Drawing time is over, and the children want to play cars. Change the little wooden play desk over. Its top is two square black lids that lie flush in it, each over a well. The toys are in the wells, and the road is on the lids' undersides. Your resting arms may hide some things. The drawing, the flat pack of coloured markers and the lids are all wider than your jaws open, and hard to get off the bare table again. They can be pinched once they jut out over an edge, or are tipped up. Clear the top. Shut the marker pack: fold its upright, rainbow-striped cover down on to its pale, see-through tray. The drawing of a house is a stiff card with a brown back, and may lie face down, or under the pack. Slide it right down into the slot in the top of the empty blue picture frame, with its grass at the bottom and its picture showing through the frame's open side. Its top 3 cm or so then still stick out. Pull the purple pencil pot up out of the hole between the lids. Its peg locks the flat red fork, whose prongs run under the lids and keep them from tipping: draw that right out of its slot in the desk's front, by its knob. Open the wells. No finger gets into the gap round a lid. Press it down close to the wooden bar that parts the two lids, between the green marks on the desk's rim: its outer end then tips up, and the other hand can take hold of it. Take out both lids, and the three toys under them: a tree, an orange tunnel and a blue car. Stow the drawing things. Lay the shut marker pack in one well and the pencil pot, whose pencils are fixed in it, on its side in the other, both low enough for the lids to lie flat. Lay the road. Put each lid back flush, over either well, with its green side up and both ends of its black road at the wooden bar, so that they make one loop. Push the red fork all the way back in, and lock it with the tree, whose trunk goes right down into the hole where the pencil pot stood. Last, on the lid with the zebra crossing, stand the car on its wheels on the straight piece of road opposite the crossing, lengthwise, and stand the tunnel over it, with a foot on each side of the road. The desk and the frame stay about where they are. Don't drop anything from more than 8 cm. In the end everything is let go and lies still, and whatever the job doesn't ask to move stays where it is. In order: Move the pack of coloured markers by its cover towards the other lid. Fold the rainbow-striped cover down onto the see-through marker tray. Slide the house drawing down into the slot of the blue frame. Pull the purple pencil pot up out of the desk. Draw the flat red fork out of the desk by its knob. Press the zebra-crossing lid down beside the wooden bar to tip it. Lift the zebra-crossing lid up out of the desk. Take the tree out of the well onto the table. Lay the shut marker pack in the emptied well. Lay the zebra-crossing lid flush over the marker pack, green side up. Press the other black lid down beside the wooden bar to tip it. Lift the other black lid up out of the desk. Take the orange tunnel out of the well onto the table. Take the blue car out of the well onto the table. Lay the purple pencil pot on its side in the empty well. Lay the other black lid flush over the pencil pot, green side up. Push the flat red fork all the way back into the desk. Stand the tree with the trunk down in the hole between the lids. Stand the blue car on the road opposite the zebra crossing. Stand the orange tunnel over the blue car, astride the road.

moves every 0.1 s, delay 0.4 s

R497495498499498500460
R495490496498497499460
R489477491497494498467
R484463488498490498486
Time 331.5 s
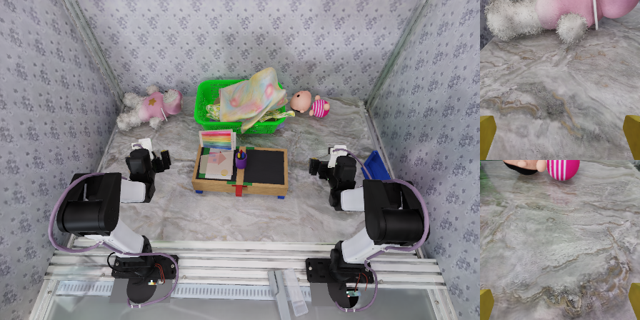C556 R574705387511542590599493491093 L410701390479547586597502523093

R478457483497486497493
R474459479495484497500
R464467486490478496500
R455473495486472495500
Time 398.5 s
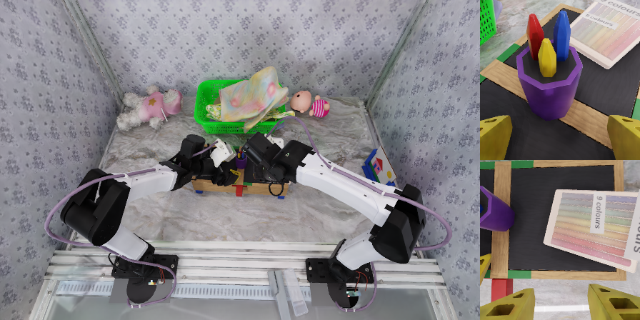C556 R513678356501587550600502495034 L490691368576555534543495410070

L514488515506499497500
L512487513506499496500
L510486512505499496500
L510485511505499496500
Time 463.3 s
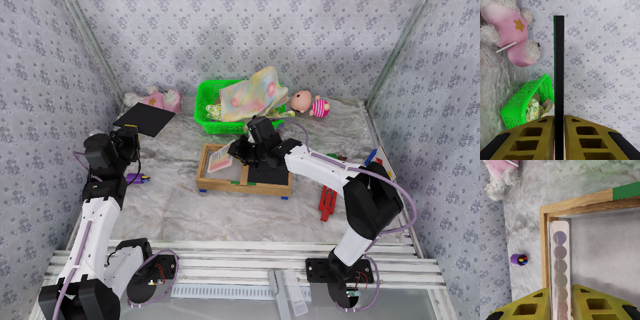C556 R484682377438566542571570493011 L414650377507523597512403522006

R496508501
R495507501
R495508500
R494510500
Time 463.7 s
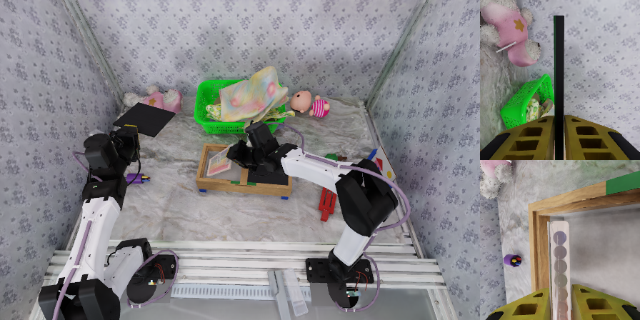C556 R482686377438566543571571494011 L414650377507523597512403522006

R495509499
R496506500
R496504500
R496503500
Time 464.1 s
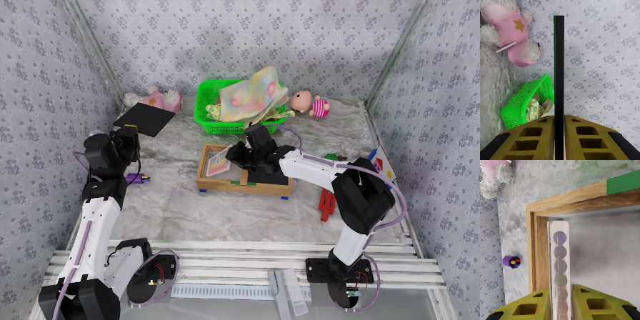C556 R482688378438565543570571495011 L414650377507523597512403522006

R497503500
R497503499
R498502500
R498502500
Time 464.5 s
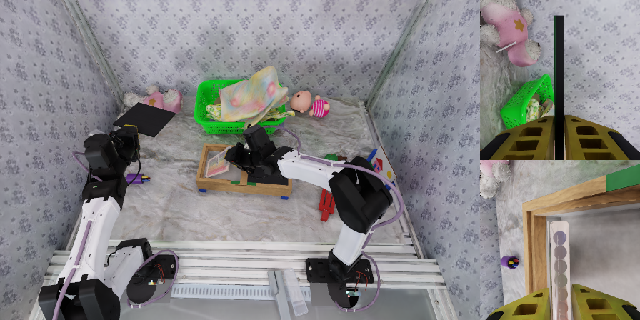C556 R481690378438565543570571495011 L414650377507523597512403522006

R498501500
R498500499
hold
hold
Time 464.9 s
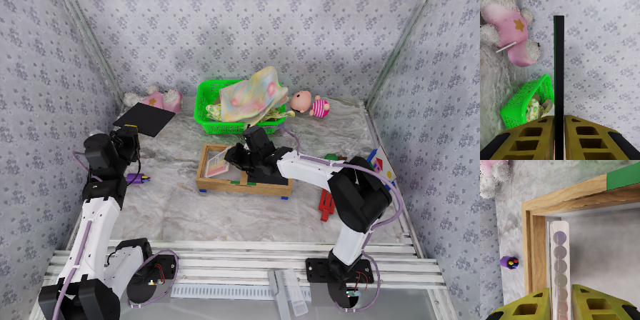C556 R480690378438565543570571494011 L414650377507523597512403522006

hold
hold
hold
hold
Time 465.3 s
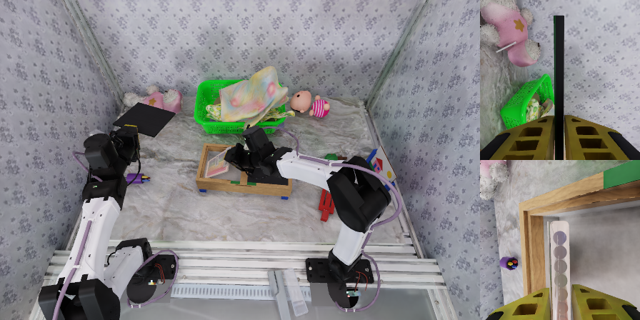C556 R480691378438566543570571493011 L414650377507523597512403522006

R500500500499499496520
R502501499499499492520
R506503499498500484516
R513508498497500475500
R520513498497500469500
R528518496496500465500
R535520494495501466500
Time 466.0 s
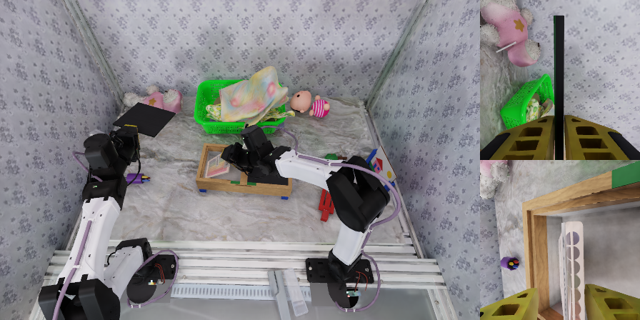C556 R479689378439566543571570493030 L414650377507523597512403522006

R539518492494501468500
R541507492494500474500
R540496492495500479500
R540477493493500486500
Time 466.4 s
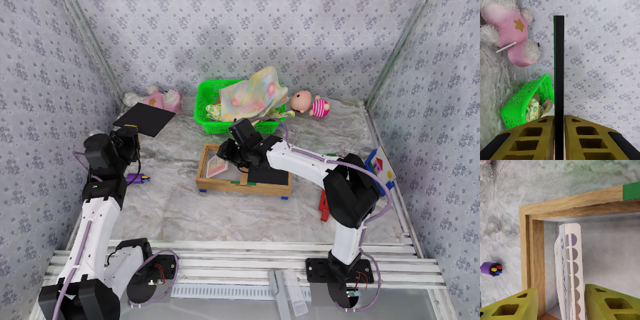C556 R478689380453577543583555493030 L414650377507523597512403522006

R541462494491501490500
R544446494487503495500 L509498505502505504495
R546438491483504499500 L518497510503510508495
R553453482473506506500 L538494518507521517495
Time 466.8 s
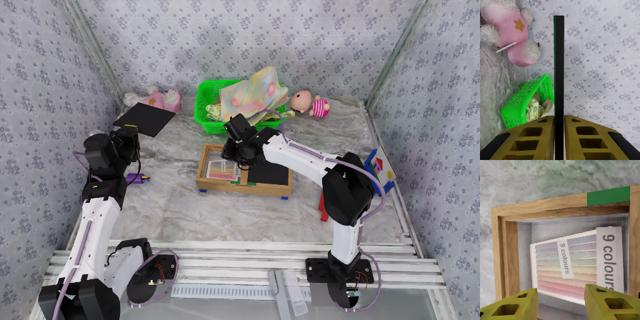C556 R483689379468585541592539492030 L414650377507523597512403522006

R559474475463508511500 L554491525511531524495
R563494470455511517500 L566488524517537529495
R559495468452514524500 L572482520523539532495
R549486468454515531500 L574476513530540532495
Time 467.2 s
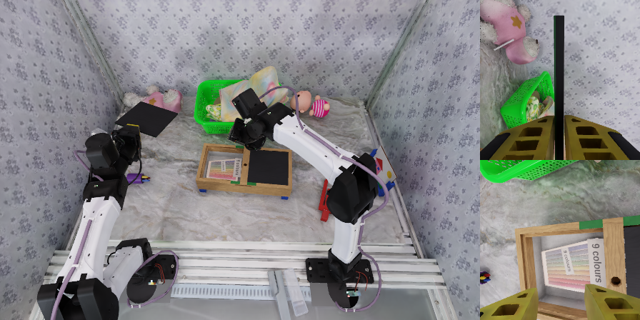C556 R491669384468585541590541485030 L417650378511522597516403520006

R541474468456516537500 L575474508533540531495
R537461470460517541500 L573476501537539529495
R535452473462518544500 L573478495540538528495
R533451475465518545500 L572482487542537526495
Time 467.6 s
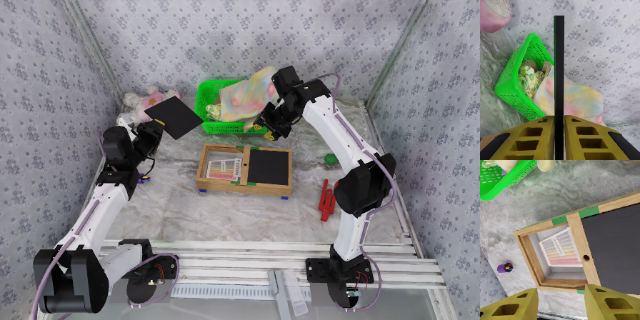C556 R511663386456587521577549458030 L436653385540520589542409501006

R532451477468518546500 L570486482544537524495
R524477473469515541500 L566489476546536521495
R518502468468513537500 L563494472547535518495
R510510468473510529500 L560499466549534515495
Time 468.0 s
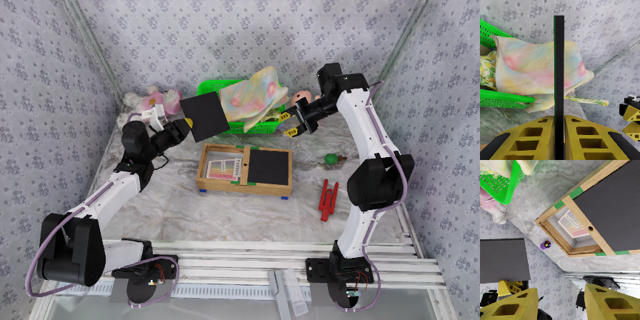C556 R528656387430571511545555430030 L458652385569511572555428458006

R505503475482508524500 L557502461549534512495
R502488483491506518500 L552506457550533508495
R501479486496504514500 L547509454550533506495
R501476488497503511500 L536509460544527503495
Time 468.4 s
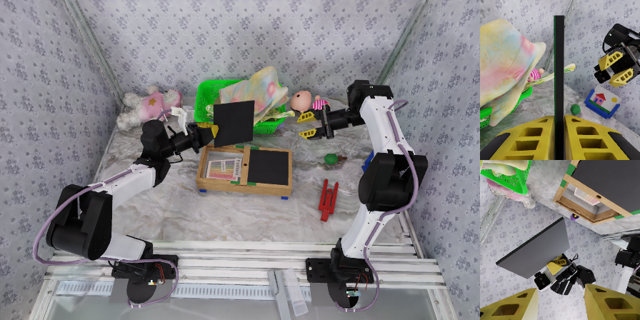C556 R539658383412547510513543411030 L478653379590504544542462418006

R500477487496503510500 L526509466536522501495
R501479487495503509500 L514505480524513500495
R501480486495503509500 L506504491514507500495
R500483487495502508500 L503505498507503500495
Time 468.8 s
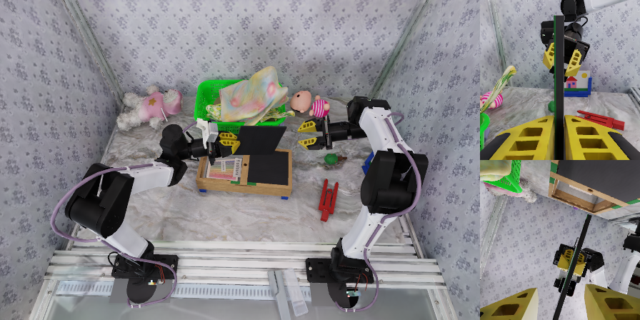C556 R540662381408539510506537407030 L494657366599498511511505401006

R499489489493501506500 L502506501
R498495492493500504500 L502508503
R499499494494500502500 L503509504498501502495
R500501496496500501500 L502509504497501502495
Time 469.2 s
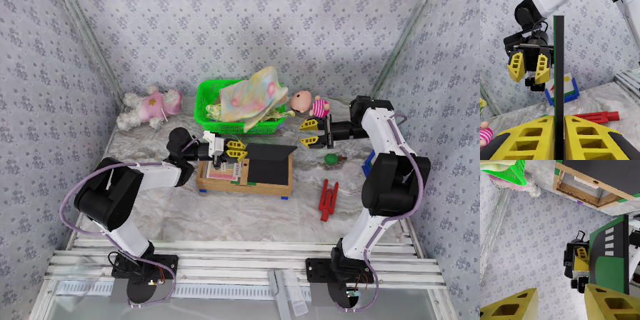C556 R540659380407535512503539408030 L498657359600496496497530405006

R500502498 L501506502497500502495
R500502500 L501504501
R500502500 L500503501
R500502501 L500503501
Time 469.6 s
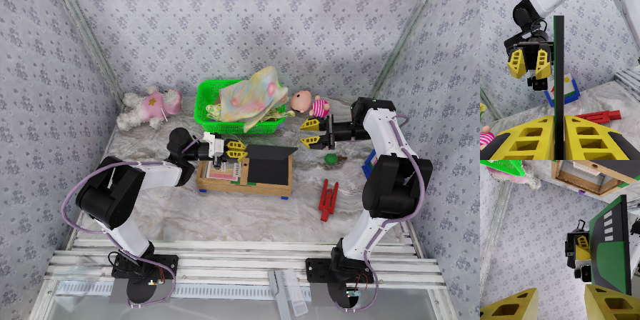C556 R540656378406531511500535406030 L498658359600496494496533406006

R500502501
R500502501
R500502501
R500502501
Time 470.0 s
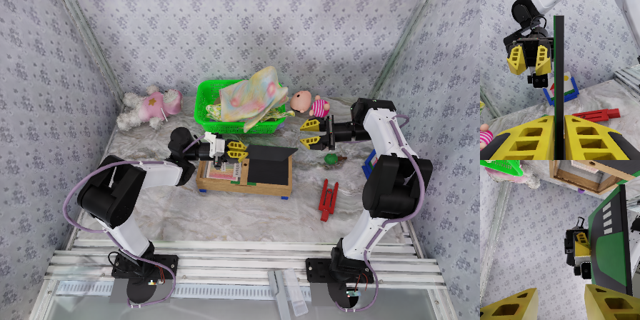C556 R540656378405531511500534406030 L499659360600497494495532405006

R500502501
R500502501 L500498500
R500502501 L500498500
R500502501 L500498500
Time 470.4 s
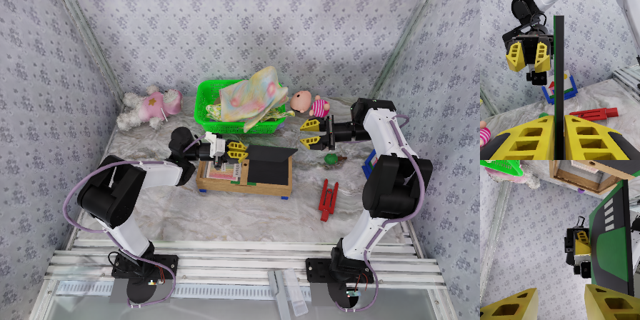C556 R540656378405531511500534406030 L499659360600498494495530405006

L500498500
L500498500
L500498500
L500498500
hold
L500498500
L500498500
hold
R500504495
R499506490
R496510478
R494507469502500500500
R492503466504500500500
R491500470505500500500
R492498481505500501500
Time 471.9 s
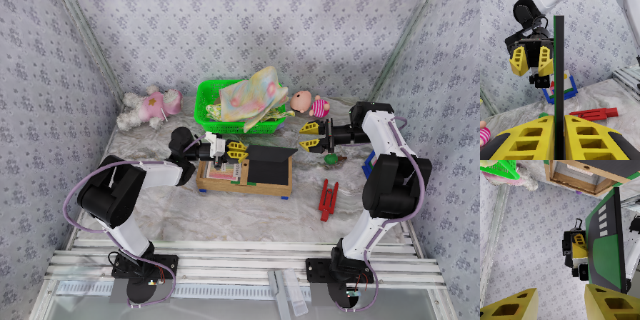C556 R540660376405531510500531405030 L499659360600498494495530405006

R487498490503500501500
R484497497503500501500
R485495498
R487492502503501501500
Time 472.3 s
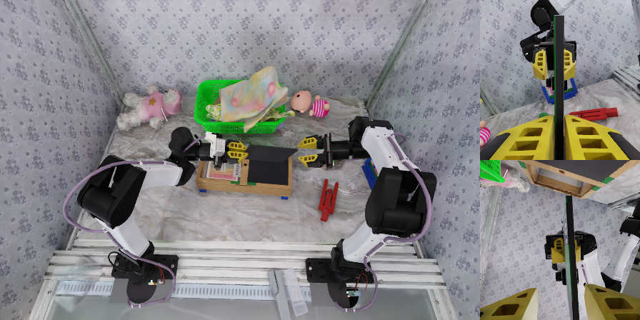C556 R538664366405531510500531405030 L499659360600498494495530405006

R488492504503501501500
R488493503
R488493503
R491492503
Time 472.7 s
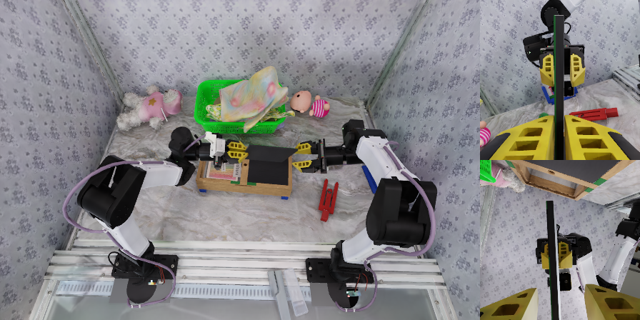C556 R534667364405531509501532405030 L499659360600498494495530405006

R491492503
R491492502503501500500
R492493501503501499500
R495492501503501499500
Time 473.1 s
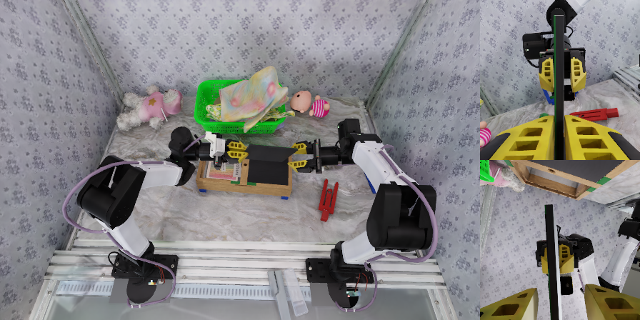C556 R530668364405530509501531405030 L499659360600498494495531405006

R497492502503501499500
R498492501503501499500
R498493500503501499500
R498493500503501499500
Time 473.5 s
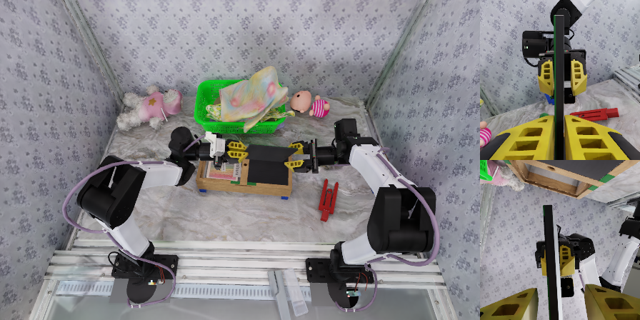C556 R528668365405529509500531405030 L499659360600498495496531405006

R499494500503501499500
R500496500
hold
hold
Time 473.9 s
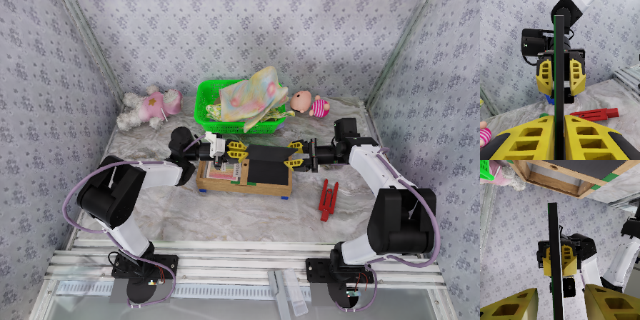C556 R528667365405529510500531405030 L499659360600498495496531405006

hold
R500500500500500500470
R500500500500499500470
R500500500500499500490
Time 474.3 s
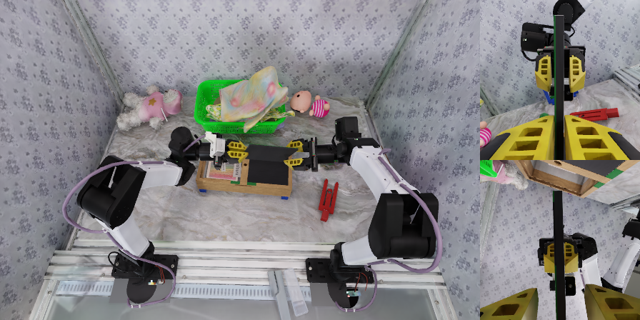C556 R528666365405530511499533406030 L499659360600498495496531405006

hold
hold
hold
hold
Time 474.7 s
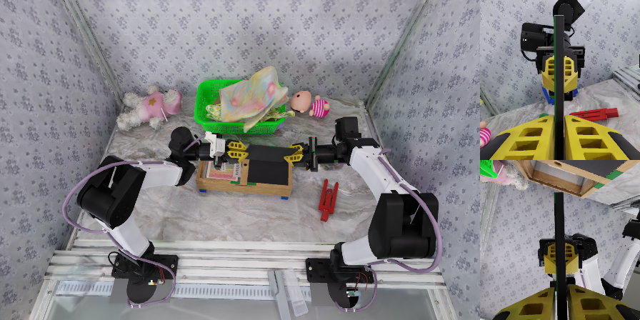C556 R528666365405530511499533406005 L499659360600498494495531405006

hold
hold
hold
hold
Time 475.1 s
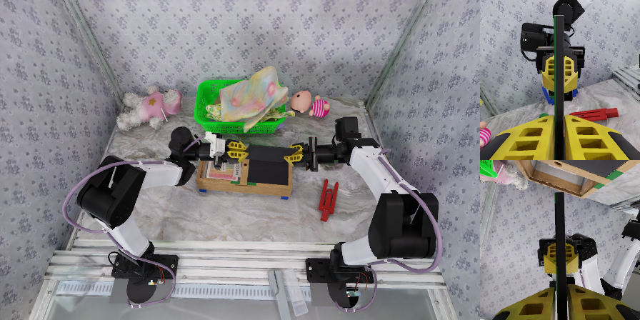C556 R528666365405530511500534406005 L499659360600498494495531405006

hold
hold
hold
L500501500500500500535
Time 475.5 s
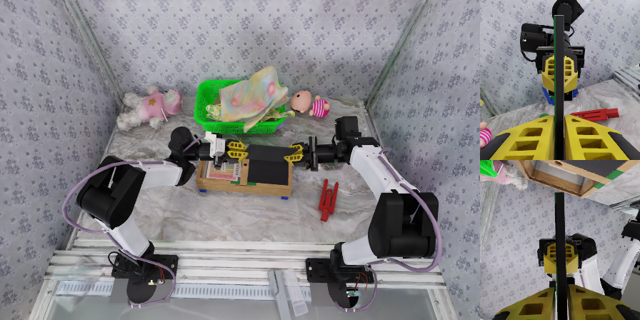C556 R528665365405530511500534406006 L499659360600497494496531405006

L500501500500500500535
L500501500500500500523
hold
R499498500
R499498500
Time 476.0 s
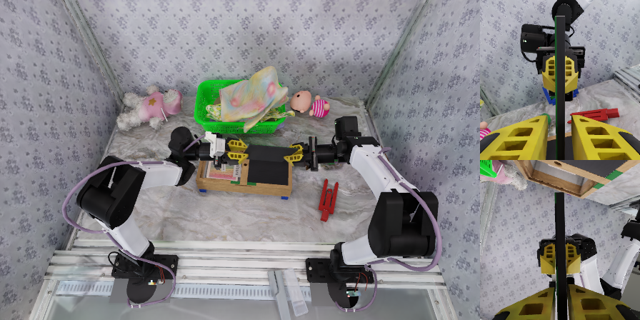C556 R528666365405531511500533406006 L499659360600497495496531405027

L496502500
L491502500
L477504501
L463506501
R497502501504500498495 L446512506493495502500
R494505502508499496495 L439516505487491504500
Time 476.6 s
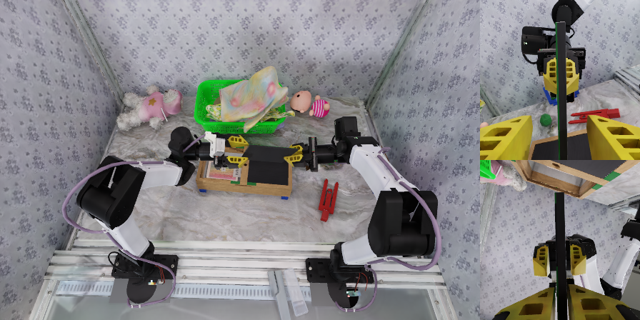C556 R528666365405531510500533405006 L499659360600497495496532405039

R485515507518497489495 L435521505479485505500
R478522513528495482495 L434526506473480505500
R472524520538495478495 L434539503465476504500
R471524527545495476495 L435550500460474503500
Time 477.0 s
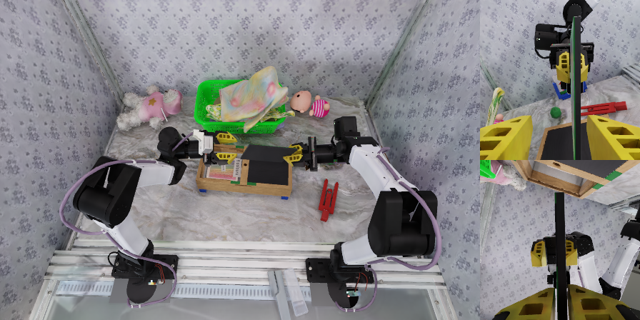C556 R527666365405531510501534406006 L488659364600496502503532405039

R470521532550497477495 L436559495458472501500
R468516537553499478495 L437564490459471499500
R466508538555501480495 L442569482459471497500
R464499540556503482495 L447572475459472496500
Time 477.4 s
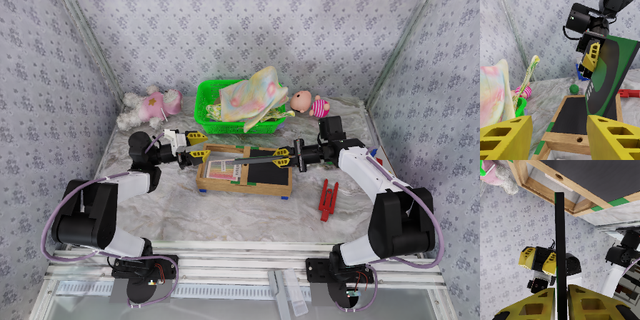C556 R517671366410542509515551416006 L466661367596502526526518405039

R462488539558505485495 L461563473465478495500
R461479538559508488495 L472555474470483495500
R469479534552509492495 L487542480478491495500
R476481531546511495495 L495531484484496496500
